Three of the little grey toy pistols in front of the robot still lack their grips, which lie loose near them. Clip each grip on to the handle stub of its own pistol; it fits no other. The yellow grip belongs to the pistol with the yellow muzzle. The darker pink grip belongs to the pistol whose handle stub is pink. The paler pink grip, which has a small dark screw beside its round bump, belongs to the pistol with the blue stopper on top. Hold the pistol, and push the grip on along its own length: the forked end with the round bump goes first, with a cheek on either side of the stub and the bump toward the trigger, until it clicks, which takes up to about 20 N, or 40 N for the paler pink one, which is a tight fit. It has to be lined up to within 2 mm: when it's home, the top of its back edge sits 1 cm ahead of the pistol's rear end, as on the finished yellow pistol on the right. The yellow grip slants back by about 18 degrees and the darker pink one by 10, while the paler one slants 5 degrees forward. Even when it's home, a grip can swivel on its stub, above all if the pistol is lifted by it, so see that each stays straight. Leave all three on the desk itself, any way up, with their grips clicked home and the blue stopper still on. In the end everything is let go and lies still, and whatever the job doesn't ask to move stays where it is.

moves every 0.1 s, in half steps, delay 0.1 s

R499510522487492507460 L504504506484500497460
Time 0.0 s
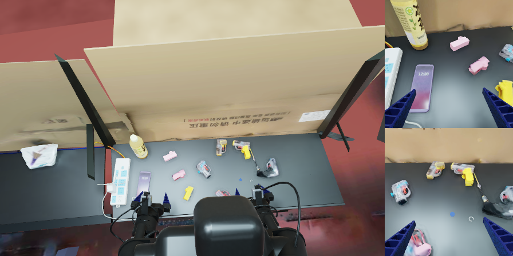C568 R561810301482556581598504519103e589751187 L455810297508555583600498492104e447753178

R495520544475484512460 L505508514468498496460
R496518566473480510463 L506498528466498496460
R493522570471482510482 L506498528464498496478e447574603
R489522571474486506493 L506496526468500496490e437562608
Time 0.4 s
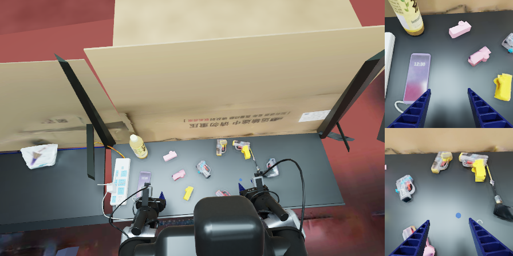C568 R559815310467569564594519528055e602759205 L456814299509575565600492496050e444763190

R485524571476490502500 L506496526474502498500
R482520557480494501500 L505500520480500497500
R476522555482500497500 L503502516480500497500
R470526556482504495500 L503504514476498496500e464516592
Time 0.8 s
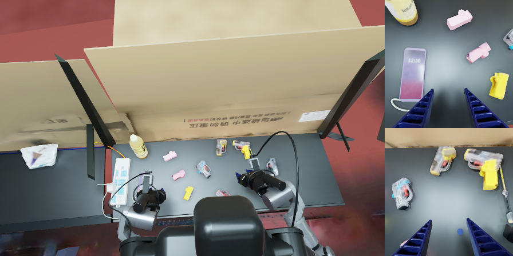C568 R556820323465578552593523528054e607765230 L457814302511586550599489497049e436772209

R462526560482504493500 L503502518476498496500e459510597
R477516537488502495500 L501500512486502499500
R474514534492506493500 L501502512484500499500
R467524542489514487500 L503506510476498498500
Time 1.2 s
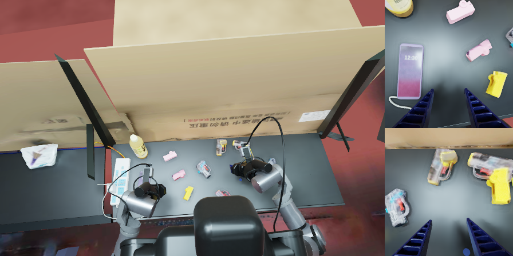C568 R551824332471584545595521522054e599770247 L458815303513592537599487499049e431773224

R453522549489514487500 L505502518476498496500e468488588
R455520545493516485500 L505504516474498496500e460480585
R461520537495518484500 L499506514474500498500
R462516529495516488500 L505504514478500499500
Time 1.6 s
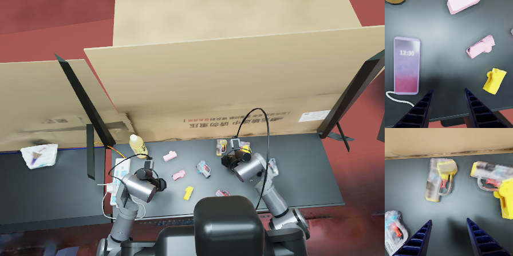C568 R542829341486589543599512509054e587772259 L459816306515597520599484503049e426771239

R477512520497510492500 L501502510486500499500e471474544
R481510515499510492500 L501504508488502499500
R485510513499510492500e484488533 L502504506488500499500
R479506513498508494500e490484535 L504502506488498499500e480476535
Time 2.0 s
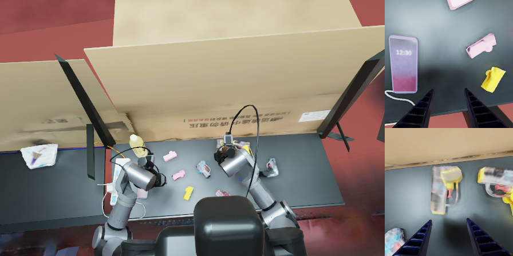C568 R537831345494590543600506500054e579771266 L460816308516598510599484505049e423767248

R489506513498506494500 L502502504490500499500e474474530
R489506507498506494500 L500502504492500499500
R492504505500506496500 L502502502492500499500
R492504505500504496500e499488522 L502502502494500500500e481476521
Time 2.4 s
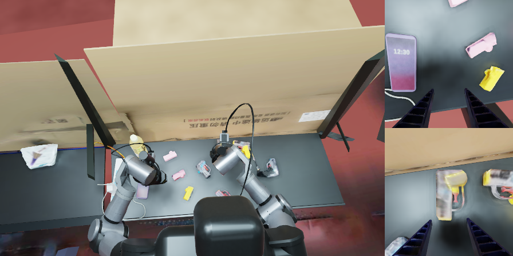C568 R536831347500590543600503495054e576769271 L459817308516599504598484506049e420763254

R493504508498504496500e502484526 L504502504494500498500e473470520
R493504510498504496500 L498502504494500500500
R494504504
R496502500
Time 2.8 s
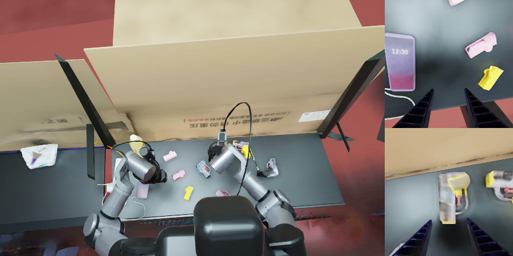C568 R534832348502591542600501493054e575767274 L460817309517598501598483507049e417760257

Le487486507
Le487486507
hold
hold
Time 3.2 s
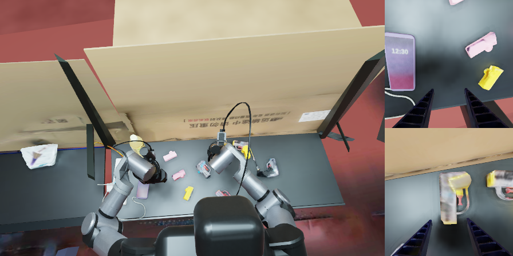C568 R534832348503591542600501492054e575767274 L460817309517598500598483507049e416759257

hold
hold
hold
hold
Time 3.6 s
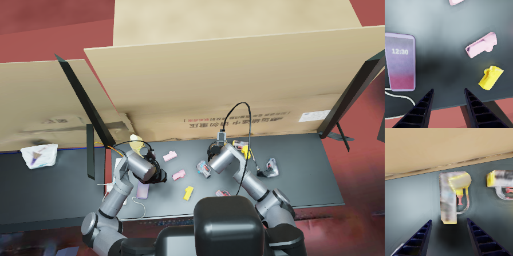C568 R534832348503591542600501492054e575767274 L460817309517598500598483507049e416759257

hold
R500512498
R500520498
R500522494
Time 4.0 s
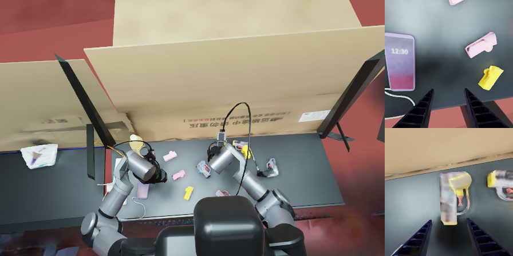C568 R534834348503591542600501492054e575767274 L460817309517598500598483507049e416759257

R500518496
R500516498e511492509
R500514498e515490513
R504510502
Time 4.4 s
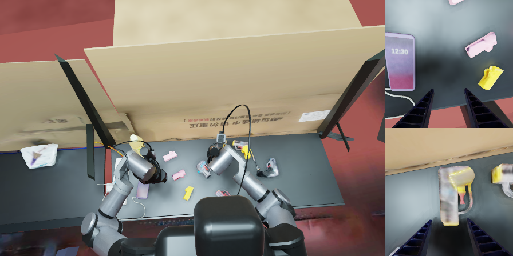C568 R534837348503591542600501492054e575767274 L460817309517598500598483507049e416759257

R500512500
R502512500
R500508500
R500504498
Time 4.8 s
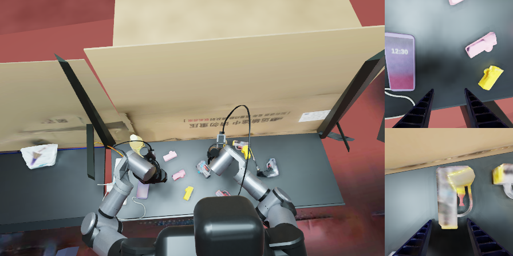C568 R534839348503591542600500492054e576766275 L460817309517598500598483507049e416759257

Re508494507
Re508494507
hold
hold
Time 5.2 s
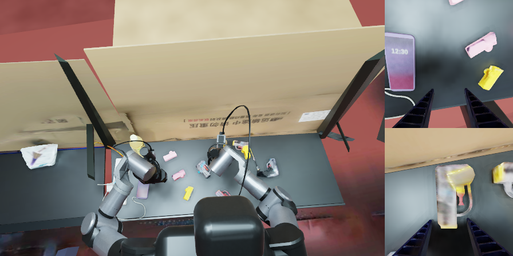C568 R534839348503591542600500492054e577766276 L460817309517598500598483507049e416759257

hold
hold
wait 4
R500500500500500500460
R500500500500500500460
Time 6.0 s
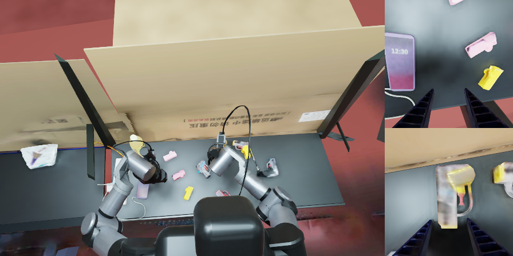C568 R534839348503591542600501492041e577766276 L460817309517598500598483507049e416759257

R500500500500500500460
R500500502500500500474
R500500502500500500474
R500500500500500498474
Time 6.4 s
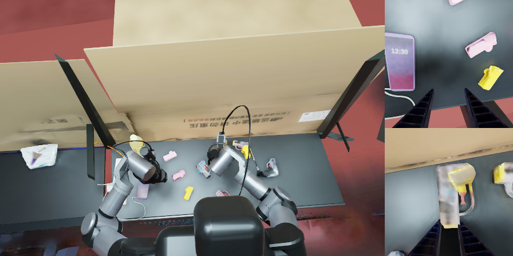C568 R534839348503591542600500492026e577766275 L460817309517598500598483507049e416759257

R503490486500508498490
R508480472500516500490
R511484455500522502490
R518492449502526500490
R513498463500518500490
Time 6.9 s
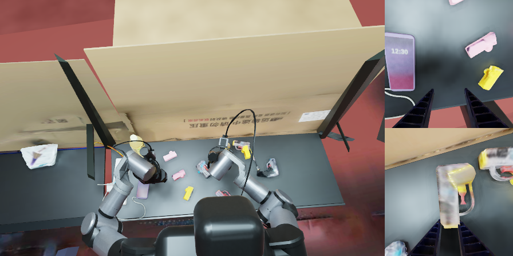C568 R537836340510590541597500477026e578768272 L460817309517598500598483507049e416759257

R504500466500514500490e509504491
R508500468500518500490e511502493
R510504469500514498490
R510502475500512500490
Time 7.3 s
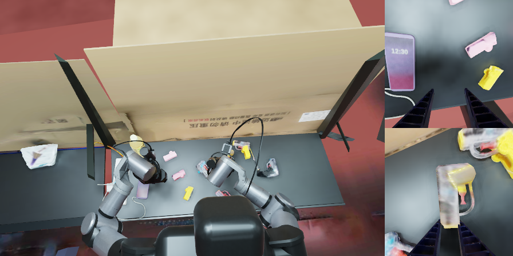C568 R539836334514590540594500466026e579769269 L460817309517598500598483507049e416759257

R505502482500508500490
R503504488500506500490
R503508488500506500490e504498504
R503508488500506500490e506496506
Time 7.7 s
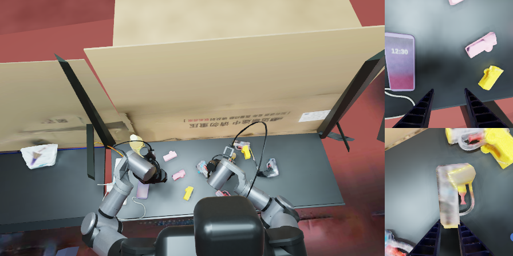C568 R539838331516591539592501460026e580770267 L460817309517598500598483507049e416759257

R505506492500506498490
R503506492500506500490
R503506490500506500490
R503506490
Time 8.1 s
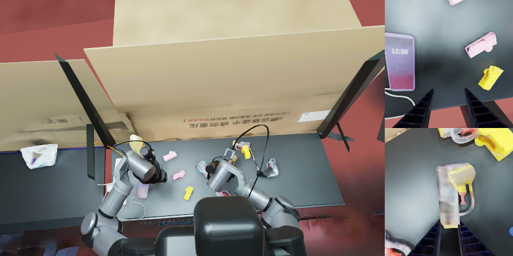C568 R540839329518591538590501456026e580770268 L460817309517598500598483507049e416759257

R500504494
Re503496508
Re501494510
hold
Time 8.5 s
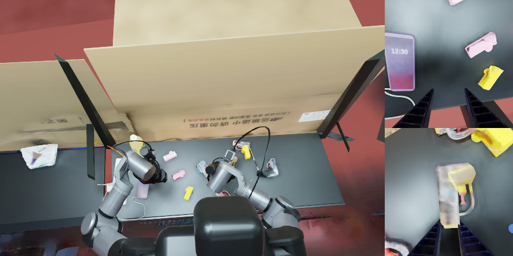C568 R540839328518591538590501456026e581770267 L460817309517598500598483507049e416759257

hold
hold
R500500500500502500540
R500500500500502500540
R500500500500500500540
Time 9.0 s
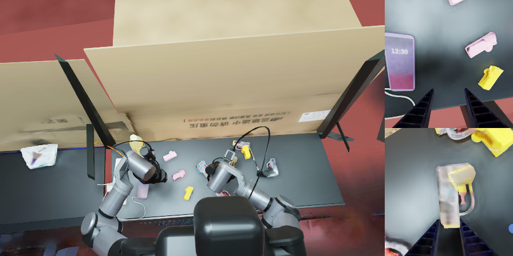C568 R540839328518591538590501456050e581770268 L460817309517598500598483507049e416759257

R502500500498500498540
R500500500498500500538
R498500500500500500525
R498500502500500500509
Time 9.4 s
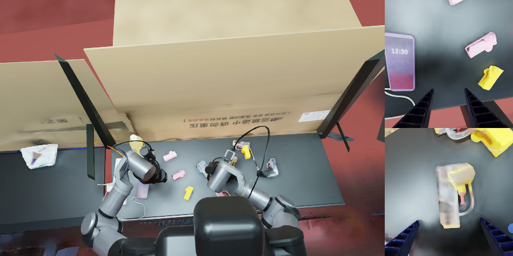C568 R540839328519591538590500456101e581770268 L460817309517598500598483507049e416759257

R500500500
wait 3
R500478500496494498500 L525512488502488500500
R500454500490488497500 L548524475504476502500
R500450506492490499500 L552526469504480500500e503510484
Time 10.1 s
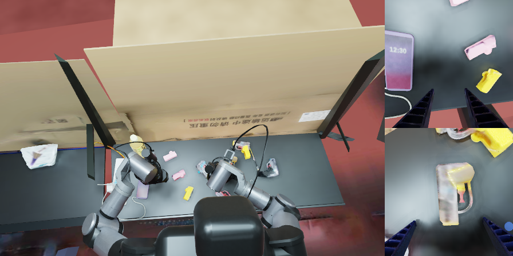C568 R540835328518592534591497460102e581768270 L464819307516599504597484516049e417760256

R501464510490484497500 L527512484494444498500e495502488
R503474510484476497500 L505504492484406497500
R509482515480472497500e511464549 L500502498482392495500
R511488517478472497500e511458551 L500500498482392493500
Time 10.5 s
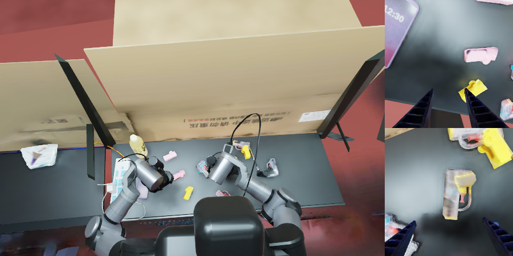C568 R540830329514596526597492476102e581764277 L468821305515599505571485568049e419764252

R511490519478472495500 L500500498482392493500e507512478
R509492517480472495500 L500500498482392493500e503508482
R511498517480472497500 L498500498482394495500
R511504517478472499500 L500500498482392495500
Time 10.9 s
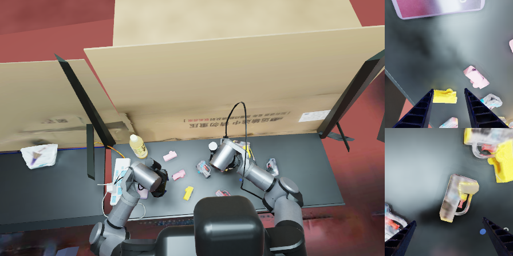C568 R542829331513598513599487500102e581757285 L468821305516599505498495600049e424768248

R507504513482438495500e502460536 L502500498482392495500
R502500506487404491500e510460531 L500500496482392493500e525518482
R508500503491400489500 L525512486492426495500e512510473
R502500502491412491500 L546524473504464500500
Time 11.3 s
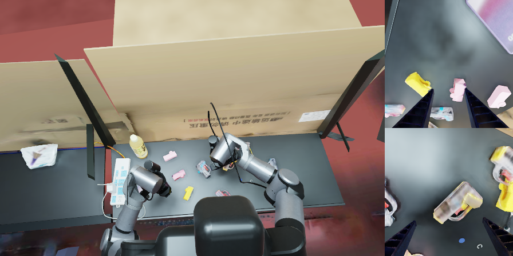C568 R543829333511599509582486556102e581751290 L469821305515599507432505573049e431773243

R502500502493432491500 L554524468504480500500
R502504506490458497500 L552524469504478500500e514508471
R505510508488474501500 L554524474504476500500e510506475
R507510513488482501500 L550524469504482500500
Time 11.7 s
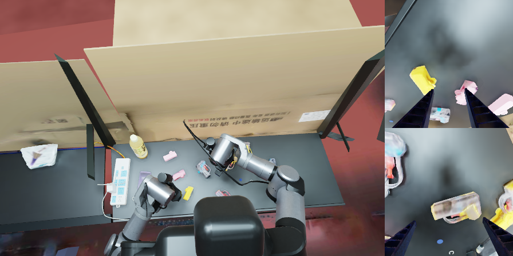C568 R543830333511599505555490583102e581747293 L480827299513598513420502560049e435775237

R504506506492490501500e493484512 L531514480502490500500
R504506506496494500500e495484510 L525512482500492500500
R508506507496492500500 L523512488502488500500e498500496
R504506506494490500500 L527512484502490500500e494498498
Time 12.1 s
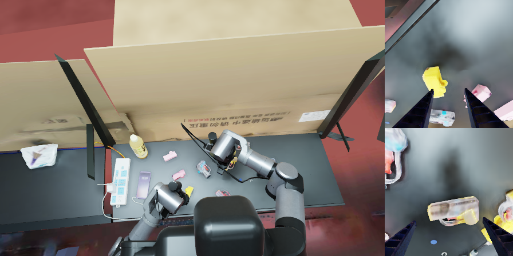C568 R544831334510600500549495587102e580745295 L486830296512598515415502552049e437776234

R502504504494492500500 L517508489502494502500
R500504504496494502500 L517506491502494500500
R502504504 L513506493502494500500
R502502504498496500500 L513506491500496500500e496498504
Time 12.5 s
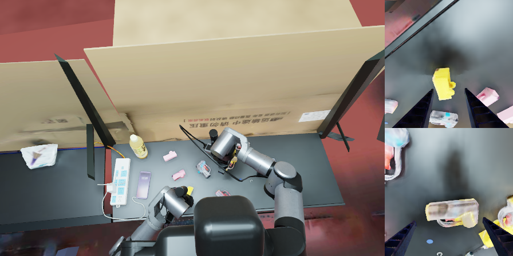C568 R544832335509600498545498589102e578745295 L489831295510598518413500549049e438776233

L511506493500496500500e491498507
R500502502498496500500 L508506495502496500500
R500504502496496500500 L508506495
L509504493500496500500
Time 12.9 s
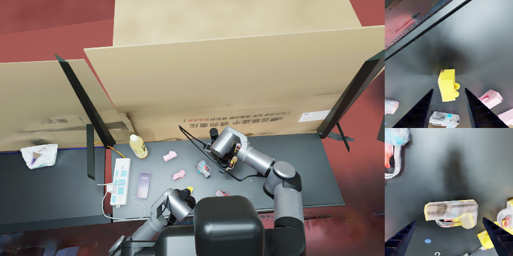C568 R544833335510599496542500591102e577745295 L491832293509598519411500546049e437776233

L504502496
Le491498507
Le491496509
hold
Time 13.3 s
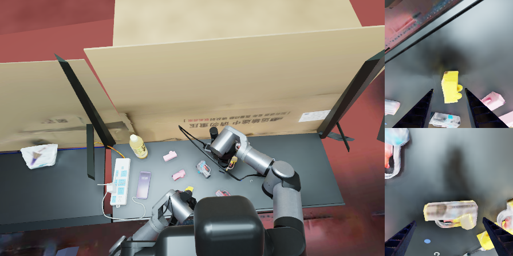C568 R544833335510599495542500591102e577744296 L491832293509598519410500545049e437776233

hold
hold
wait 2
R504508500 L500508504
R506518502 L501514510
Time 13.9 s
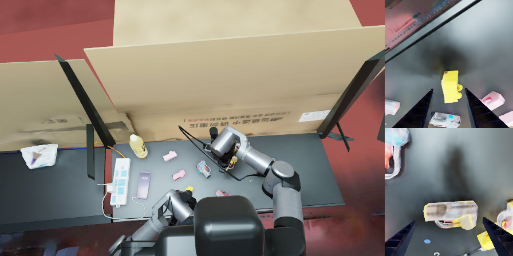C568 R544833336509599496542500591102e576745296 L491833293509598519410500545049e437776234

R506514500500498500500 L499510508
R504514498 L502508504
R502514500 L502510502
R504516498 L500512500e491496507
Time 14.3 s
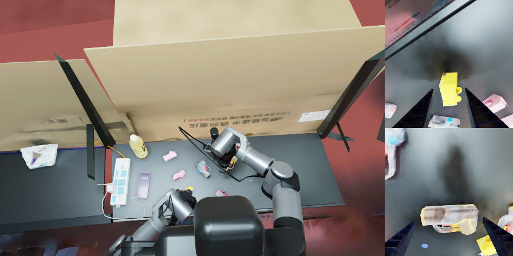C568 R544836336509599496541500591102e576745295 L491835294509598519410500544049e437776234

R504514500 L500512498e489496507
R504512498 L502512500
R502512498 L502512500
R502512498 L502510500
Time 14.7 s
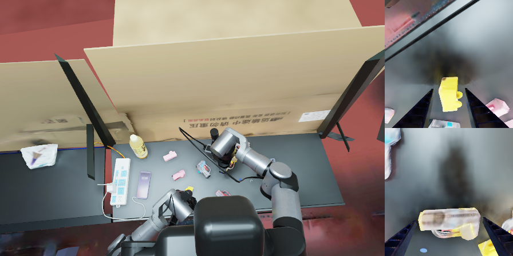C568 R545838336509599496541500591102e575746295 L491838294509598519410500544049e436776235

R502508498 L500506500
R502504500
hold
hold
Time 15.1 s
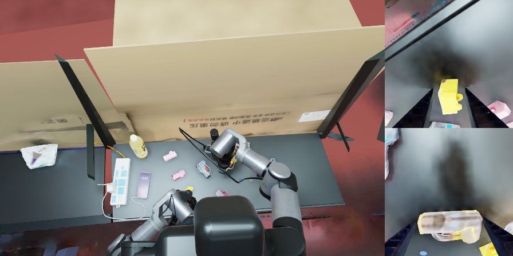C568 R545839336509599496541500591102e574746295 L491838294509598519410500544049e436776235

hold
hold
R502500500500500500460 L500500498500500500460
R502500500500500500460 L502500498500500500460
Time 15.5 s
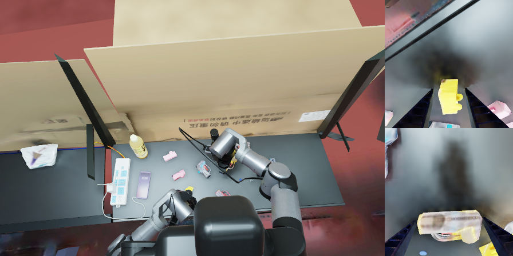C568 R545839336509599496541500591090e574746295 L491838294509598519410500545035e436776235

R502500500500500500460 L500500500500500500465
R502500500500500500460 L500500500498500500478
R500500500500500500460 L500500498498500500478
R500500500500500500460 L500502498500500500478
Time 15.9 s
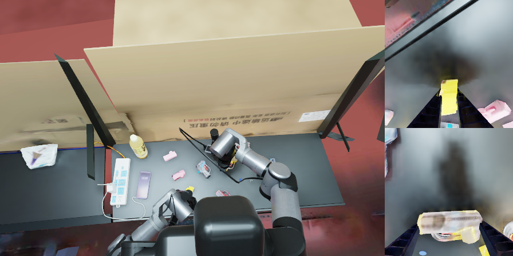C568 R545839336509599496541500591085e575746295 L491838294509598519411500545023e436776235

R495472492500514502490 L500496496500506500490
R487444483502528506490 L501490492500512502490
R485450487502522506490 L500490494500510502490
R491478491504554502490 L504486498502512500490
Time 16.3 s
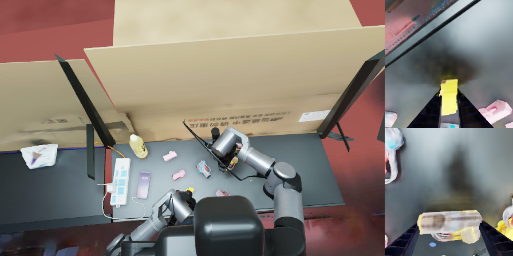C568 R544832334507600496553500585085e578746295 L491837293509598518413499549023e434775235

R496496496506596496490 L502482496502516502490
R500500498506610496490 L504480496502516502490
R498500498506610496490 L506480496502518502490
R500500498504610496490 L505486490500518502490
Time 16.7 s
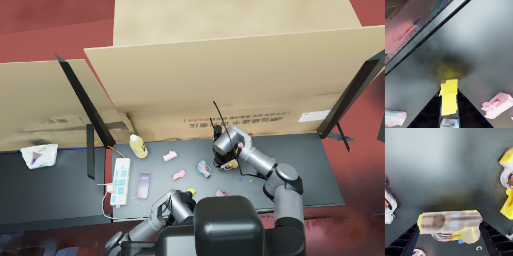C568 R543831334506600496597495524085e579747293 L492834292510598517419497559023e433774237

R498500498504608496490 L505490484502518502490
R500500498506610496490 L505494478502518500490
R498500498506610496490 L508496474502516500490
R480494473502574500490 L508498472500516502490
